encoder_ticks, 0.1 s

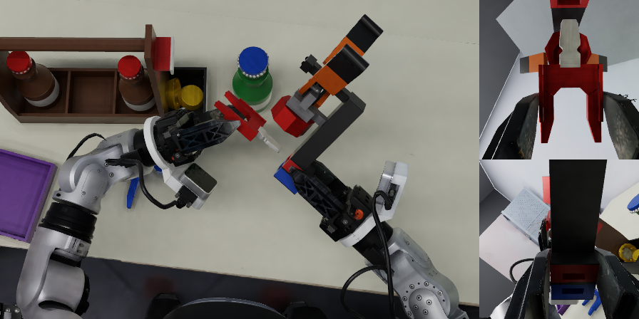R joints -9 -46 18 -21 95 12 24, 278 -49 188, 56 79 23, 61 -21 -77, 30. L joints -41 34 -18 23 91 -39 57, 326 32 204, 25 -86 44, 60 -21 -77, 47. Camera 80 3 967, 25 3 -97, 11 -99 0
1947,1529,2258,1809,3128,2179,2317,30,1582,2431,1842,2309,3080,1599,2697,47

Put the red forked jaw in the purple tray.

1947,1529,2258,1809,3128,2179,2317,0,1573,2440,1832,2331,3073,1599,2716,2
